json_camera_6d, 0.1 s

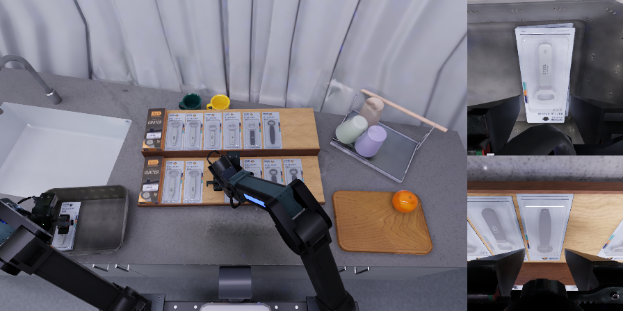R -1 86 1029, 0 -3 100, -100 2 0, 58. L -580 232 987, 1 23 97, -100 3 0, 57. Camera 1035, -1 -47 -88
{"right": {"position": [-0.001, 0.086, 1.029], "rotation": [0.020, 0.999, 0.028, -1.000, 0.020, 0.001], "gripper": 0.058}, "left": {"position": [-0.580, 0.232, 0.987], "rotation": [0.025, 0.973, -0.231, -1.000, 0.026, 0.002], "gripper": 0.057}}

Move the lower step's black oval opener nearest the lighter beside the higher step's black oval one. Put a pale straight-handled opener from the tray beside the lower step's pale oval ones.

{"right": {"position": [0.000, 0.094, 1.045], "rotation": [0.029, 0.999, 0.033, -1.000, 0.029, -0.002], "gripper": 0.057}, "left": {"position": [-0.580, 0.241, 1.004], "rotation": [0.021, 0.973, -0.230, -1.000, 0.022, 0.001], "gripper": 0.057}}
